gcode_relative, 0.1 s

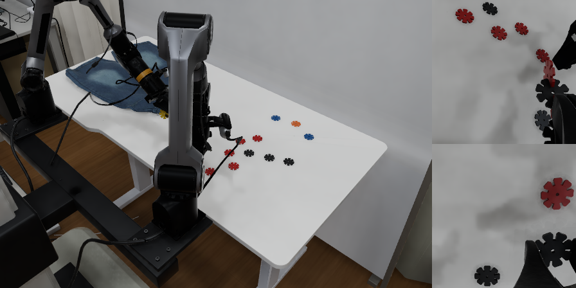R 212 -140 58, -2 2 -100, -66 -75 0, 31. L 255 -2 117, 4 -81 -58, -85 -33 41, 2. Camera -344 -717 794, 56 51 -66, 67 -74 0

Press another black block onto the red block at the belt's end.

T1 G91 G1 X7.7 Y-17.5 Z3.2 A1.7 B1.6 C-8.6 S0.0
T2 G91 G1 X-3.9 Y-19.1 Z1.8 A1.5 B-4.2 C-3.6 S0.0
